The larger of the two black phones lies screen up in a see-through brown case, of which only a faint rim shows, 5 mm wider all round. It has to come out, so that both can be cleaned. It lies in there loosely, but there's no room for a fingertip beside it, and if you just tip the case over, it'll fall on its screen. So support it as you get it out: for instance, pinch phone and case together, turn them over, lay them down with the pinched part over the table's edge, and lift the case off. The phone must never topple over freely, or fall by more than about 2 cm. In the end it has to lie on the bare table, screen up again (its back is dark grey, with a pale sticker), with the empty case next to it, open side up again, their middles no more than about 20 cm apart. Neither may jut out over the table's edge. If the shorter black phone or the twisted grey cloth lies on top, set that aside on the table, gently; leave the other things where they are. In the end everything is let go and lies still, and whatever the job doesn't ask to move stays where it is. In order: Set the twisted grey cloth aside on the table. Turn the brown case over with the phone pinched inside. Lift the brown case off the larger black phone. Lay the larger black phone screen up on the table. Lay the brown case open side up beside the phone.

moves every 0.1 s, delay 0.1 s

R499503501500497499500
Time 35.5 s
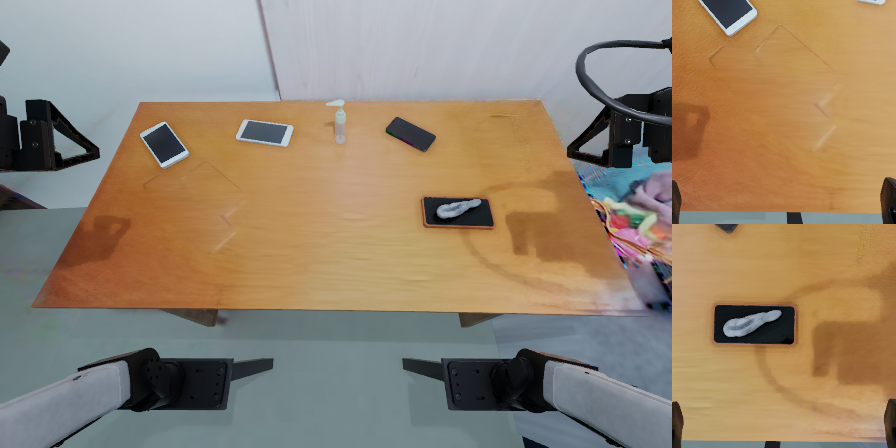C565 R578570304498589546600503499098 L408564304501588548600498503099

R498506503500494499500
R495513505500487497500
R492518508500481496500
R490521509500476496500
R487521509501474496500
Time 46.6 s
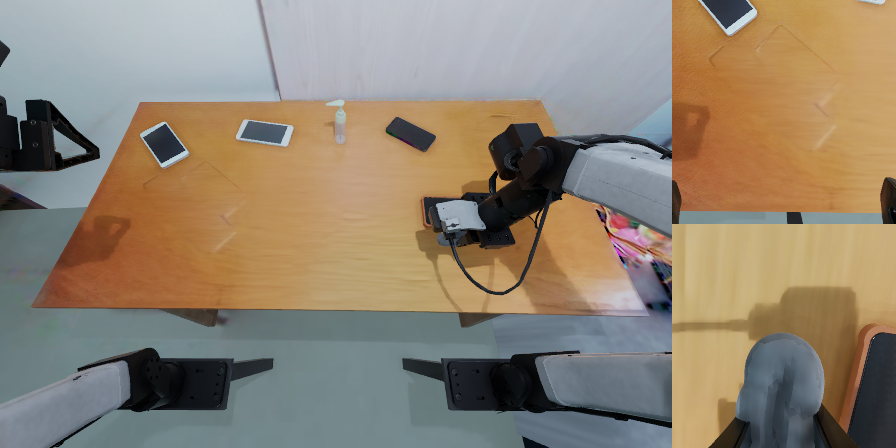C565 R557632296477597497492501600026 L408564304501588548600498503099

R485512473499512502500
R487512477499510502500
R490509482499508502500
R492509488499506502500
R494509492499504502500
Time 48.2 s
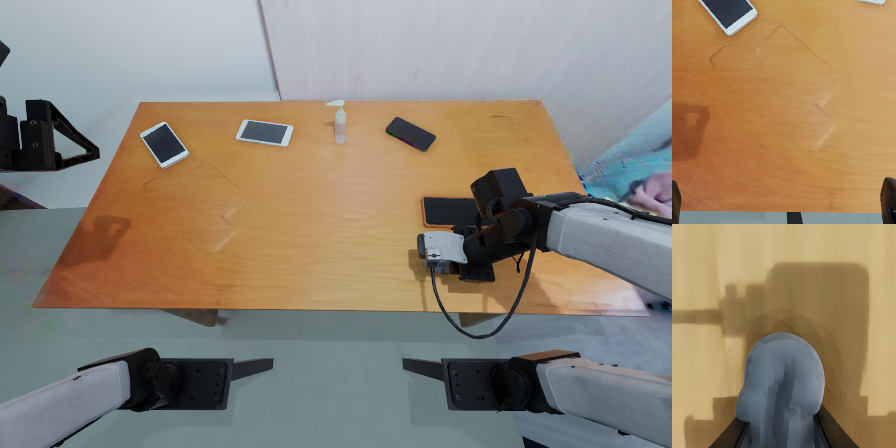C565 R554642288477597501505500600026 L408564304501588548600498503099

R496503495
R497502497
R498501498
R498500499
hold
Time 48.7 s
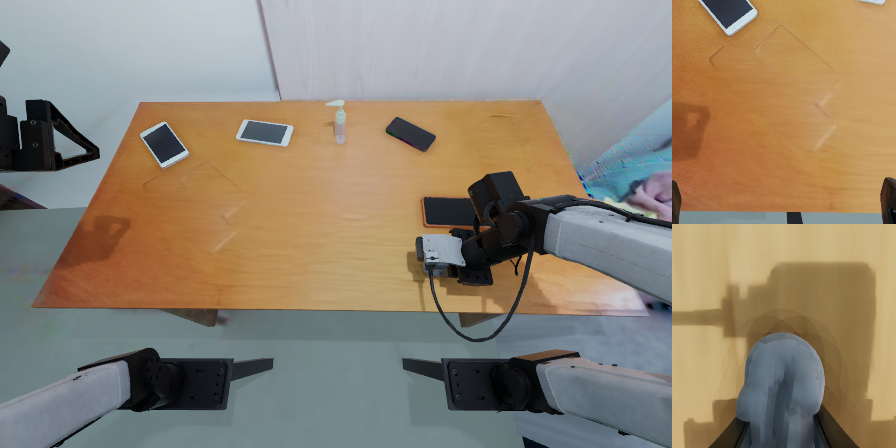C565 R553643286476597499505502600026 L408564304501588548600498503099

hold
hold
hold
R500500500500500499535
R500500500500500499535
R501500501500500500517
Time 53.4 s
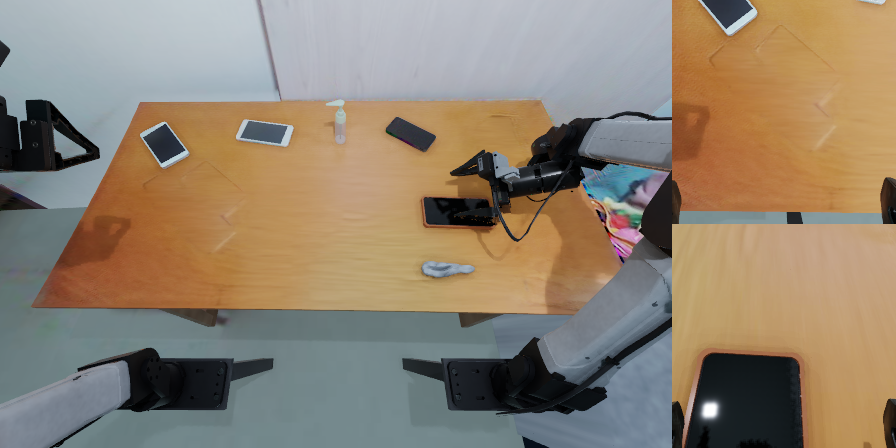C565 R560632326418556510504488599097 L408564304501588548600498503099

R500521490493500502500
R500521489493500502500
R499516490494499501500
R499513491495499501500
R498512491495499501500
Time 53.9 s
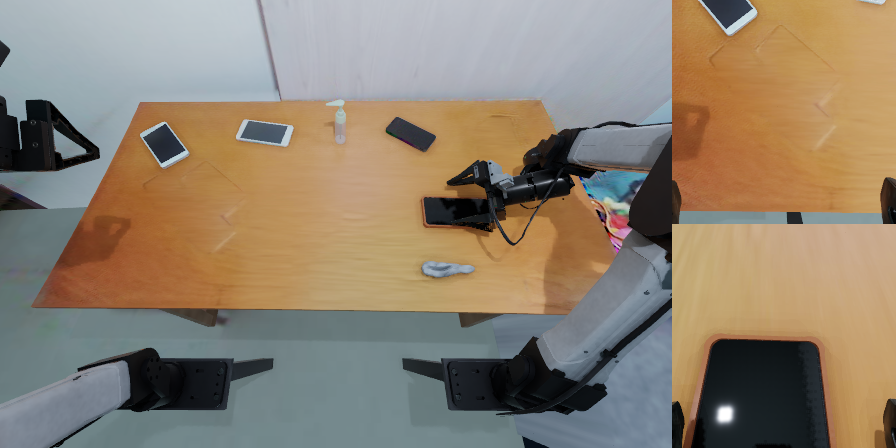C565 R560638324416554506504495600097 L408564304501588548600498503099

R499513492495500500500
R499512493495500500500
R499511494496500500500
R499512494496500500500
R499512494496500500500
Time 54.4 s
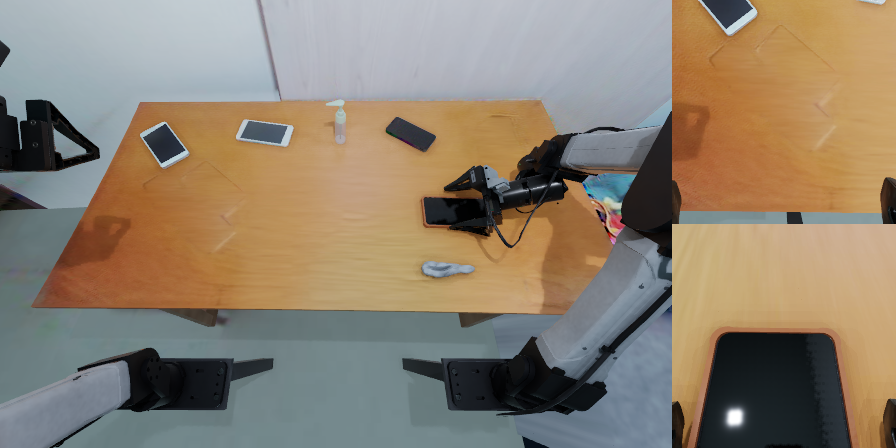C565 R560642322415553503504499600097 L408564304501588548600498503099

R499509495497500500500
R499507496
R500505496
R500504497
R500504497
R500504497
R500504497
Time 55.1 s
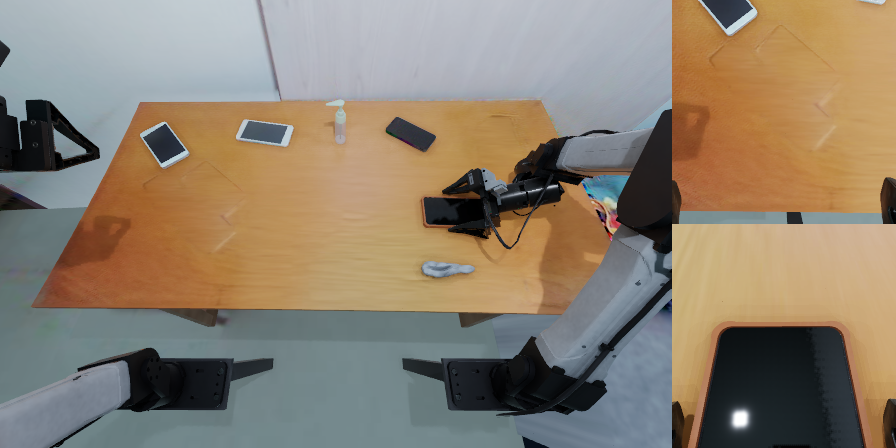C565 R559643322415553503504501600097 L408564304501588548600498503099

R499503496
R499503496
R500502497
R500501498
hold
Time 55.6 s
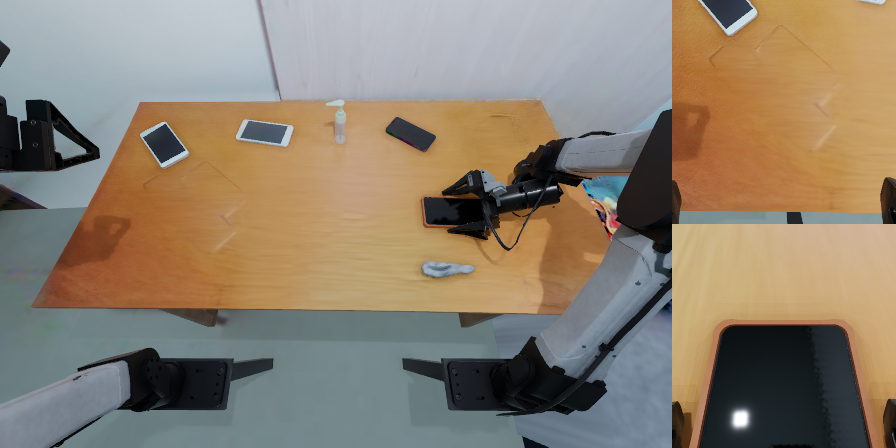C565 R559644321415553502504501600097 L408564304501588548600498503099

hold
hold
hold
R500500500499500500493
R500500500500500500493
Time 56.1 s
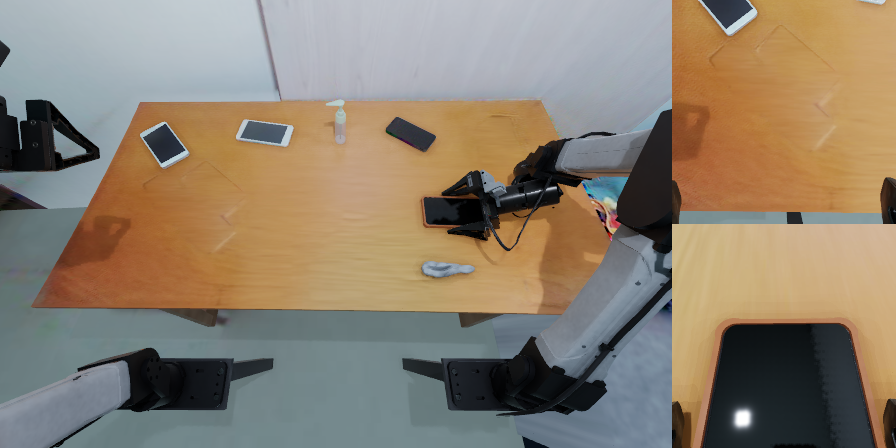C565 R559644321415553502504502600094 L408564304501588548600498503099

R500500500500500500486
R500500500500500500486
R500500500500500500486
R500500500500500500486
R500500500500500500493
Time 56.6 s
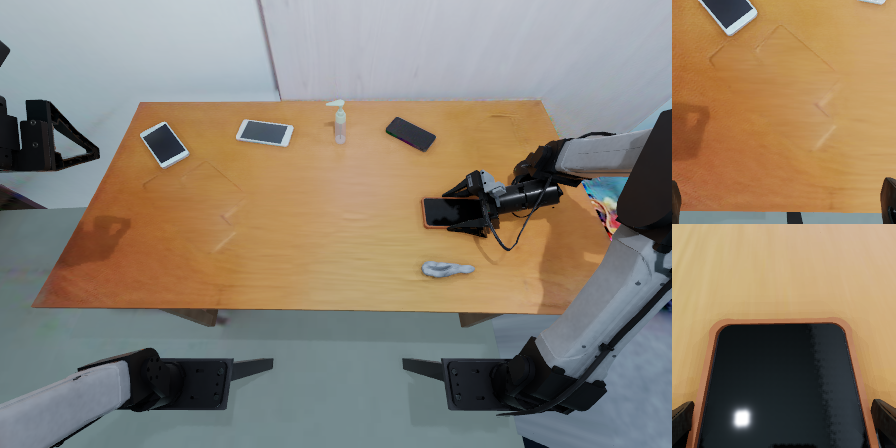C565 R559644321415553502504502600084 L408564304501588548600498503099

R500500500500500500493
R501494501502500499493 L502501500
R501489503504500498490 L504502501500501500500
R502478507506501496490 L508504501501503499500
R502467510509503494490 L512507501501504499500
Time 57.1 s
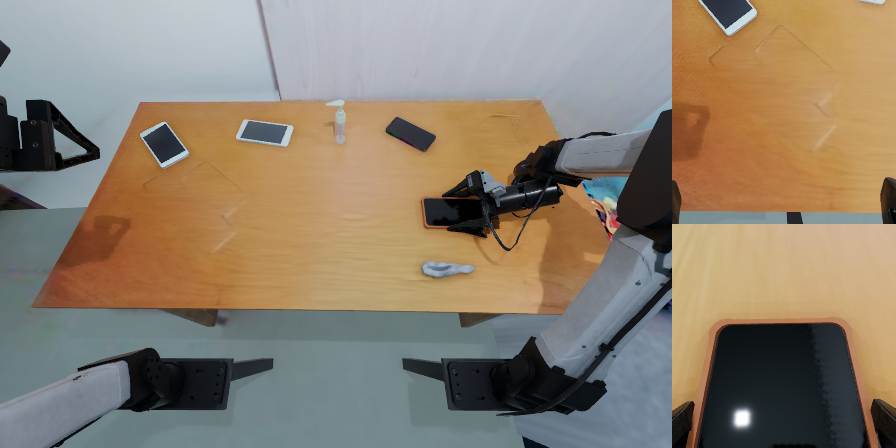C565 R559644321416554502504502600084 L409564304501588548600498503099

R501462512507509492490 L519509501502506498500
R498460513503515492490 L524509501503508498500
R495464509496520492490 L528510501503509497500
R491468506491522493490 L530512501503509496500
R490470505490524493490 L531513501503509495500
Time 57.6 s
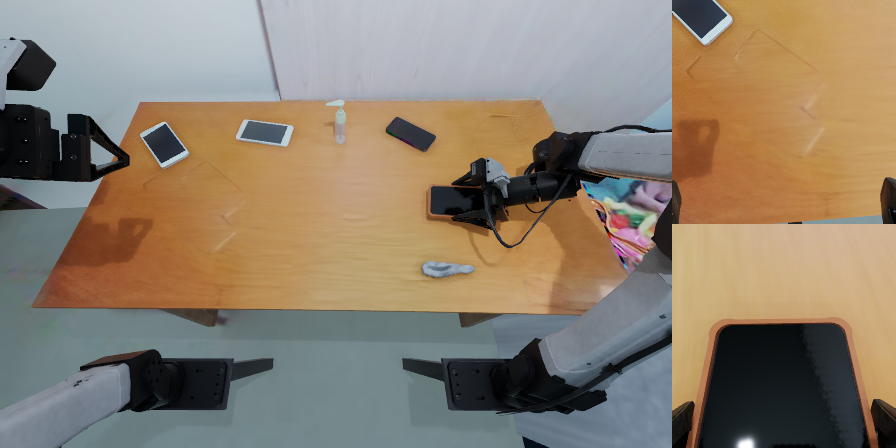C565 R561636324425564517518496598084 L416569306506587549600498493099

R492471505490525493490 L532513500502509495500
R493473505490525492490 L533513500502509495500
R495475505491525492490 L533513501503509495500
R496477506492525491490 L532513500502509495500
R497478506493525490490 L531513499502509495500
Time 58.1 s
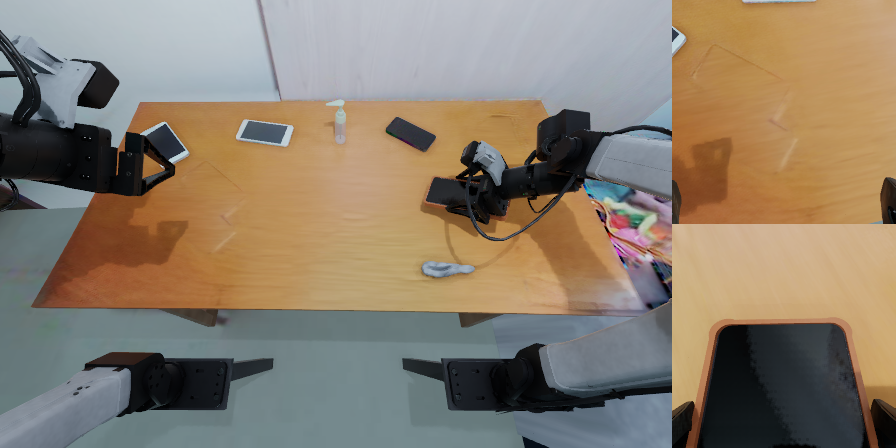C565 R558629325441576527545503589084 L427575308515584551598496479099

R497478507494525489490 L531513500502509495500
R498478507494525489490 L532513499502510495500
R500479507494526490490 L532513499502510495500
R501478508495526490490 L532513499502510495500
R502474511496526490490 L532513498502510495500
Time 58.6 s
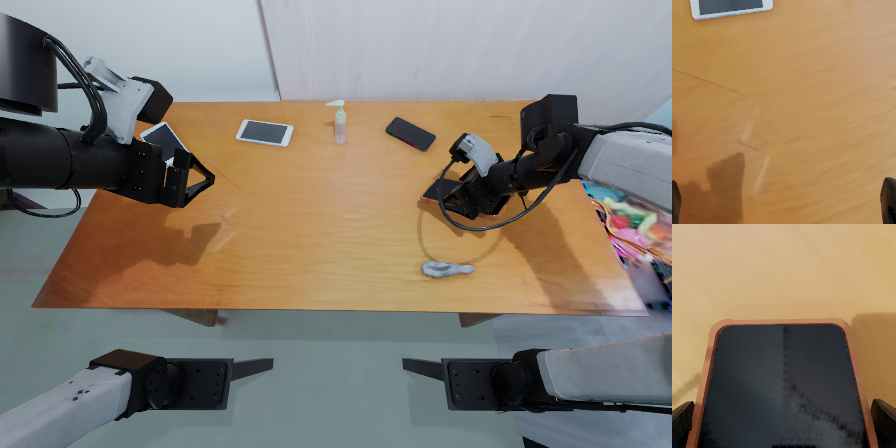C565 R556627322464589527572508569084 L440581310526582552593494464099

R502469515498525490490 L532513498501510495500
R502468517498525491490 L531513498501510495500
R502470517498525491490 L531514499501510495500
R501475515497525492490 L532516499500510495500
R501481514495525492490 L532518498499510496500
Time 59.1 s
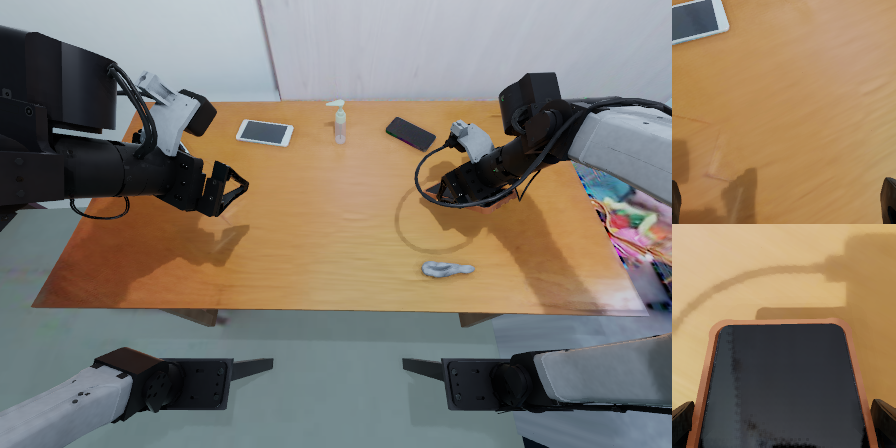C565 R556622323481595523588506547084 L450585311535578552588493452099

R501484512494525493490 L532520498499510496500
R500484513495524494490 L531520498499510496500
R500484513495524495490 L531520498499511496500
R499484512495524495490 L532519498499511497500
R498485512495524496490 L532519498499512497500
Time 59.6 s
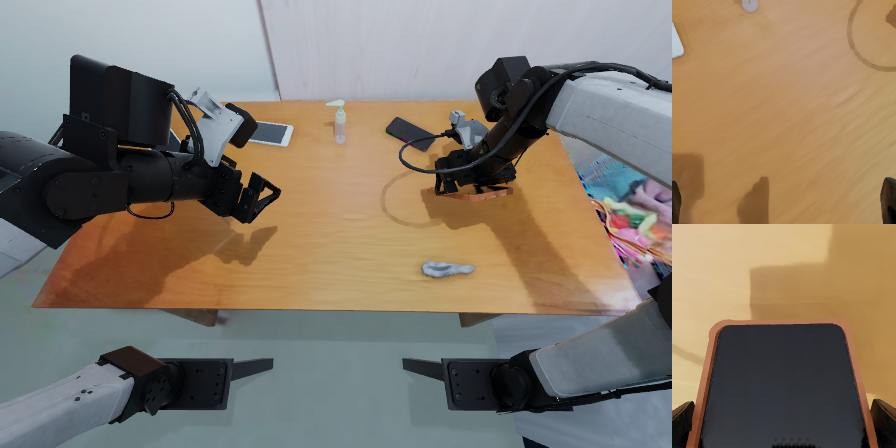C565 R555620323495600507599503515084 L463591313545574549580491440099

R497486511495524497490 L532519498499512497500
R497487510495524499490 L531520497500512497500
R496488509494523500490 L531521496500513498500
R495489508494523501490 L531520496500513498500
R494490508494523501490 L531520496500513498500
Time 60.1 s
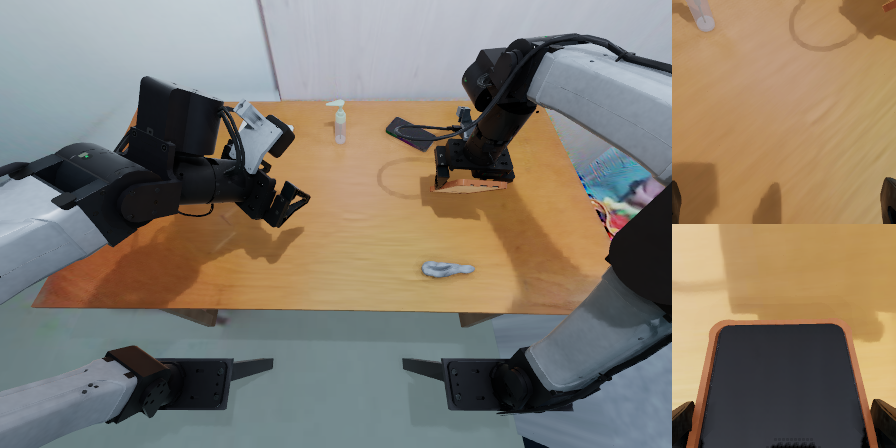C565 R554619323499600492599500488084 L474597315553571546572491431099

R494491507494524503490 L531520496500513498500
R492492506494524504490 L531521495500513498500
R492492506494524506490 L531520495500513498500
R492493505494524507490 L531521495500514498500
R491493504494525508490 L531520495500514498500
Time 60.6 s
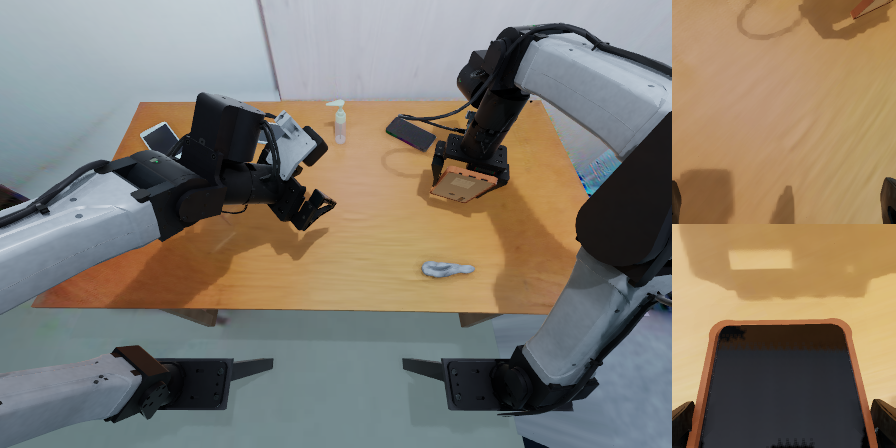C565 R552619322493597477591497458084 L487603317562568540561491421099

R490493503493525509490 L531519495501514498500
R489493503493524510490 L532516496501514498500
R489494504493524510490 L533514497502514497500
R488494504494524511490 L534511499503513497500
R487494503495524512490 L536506501504514495500
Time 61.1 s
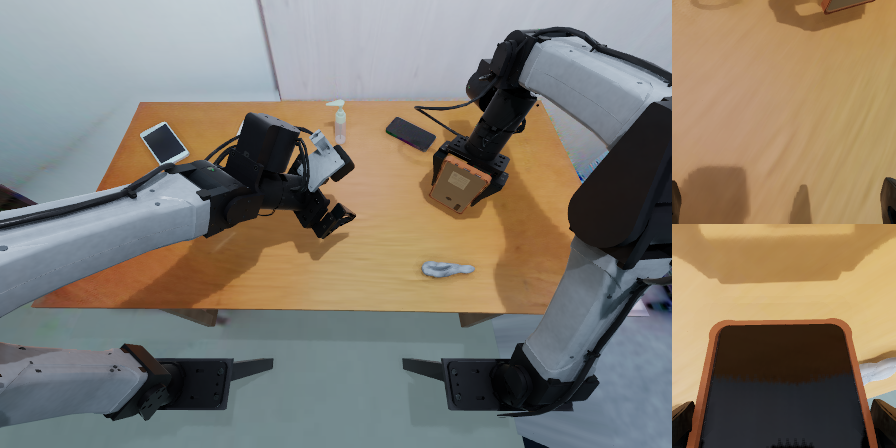C565 R551620322477592469574496433084 L497613317567567531549491413099

R486494502495524513490 L536504502504514495500
R486496499494524514490 L536505502504514495500
R485495499494524515490 L536505501504514495500
R485493499495524515490 L537505500504514495500
R484490500497524516490 L537506500503514495500
